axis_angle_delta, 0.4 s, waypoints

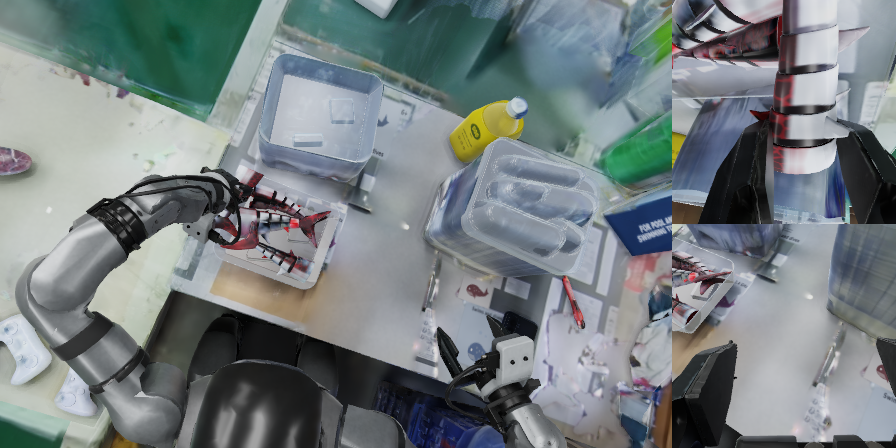R 167 -280 212, 74 33 -59, 37 -93 -5, 80. L 346 111 96, 43 -32 -85, 41 90 -14, 33. Camera 151 30 843, 21 -13 -97, 16 -97 16

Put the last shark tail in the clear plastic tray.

right position: 0.0 0.0 0.0; rotation: 0.19 0.41 0.89 0.1
left position: -0.1 -5.4 0.6; rotation: 0.11 0.07 -0.99 29.9; gripper: 0.0
